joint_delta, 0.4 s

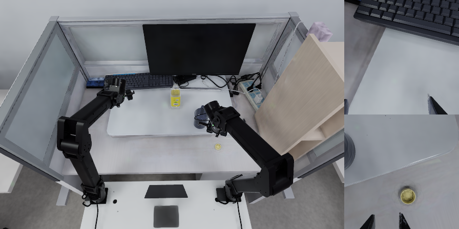R joints 23 76 61 -61 15 39, 264 -245 141, 30 -14 -94, -31 -95 4, 22. L joints -15 102 78 -26 -22 -26, 476 255 144, 63 24 -74, 35 -94 0, 75. Camera -186 -27 950, 56 0 -83, -1 -100 0

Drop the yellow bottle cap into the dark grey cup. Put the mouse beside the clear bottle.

R347541440505364155499 L613637636331434244501
